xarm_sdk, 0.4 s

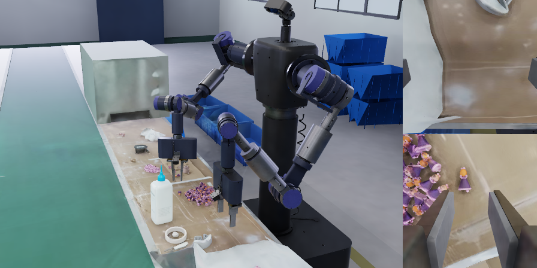R 458 70 72, 6 16 -99, 90 -44 -1, 25. L 412 475 105, 0 -1 -100, 2 -100 1, 90. Camera 944 1675 877, -32 -88 -34, -94 35 0
right.set_servo_cartesian([458.2, 69.9, 72.4, -179.3, -9.7, 63.9])
right.set_gripper_position(232)
left.set_servo_cartesian([412.4, 475.4, 105.2, 179.5, 0.0, 1.0])
left.set_gripper_position(849)

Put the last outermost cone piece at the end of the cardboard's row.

right.set_servo_cartesian([463.9, 99.7, 53.6, -179.9, -9.9, 62.5])
right.set_gripper_position(223)
left.set_servo_cartesian([411.4, 473.5, 104.2, 179.4, 0.1, 0.9])
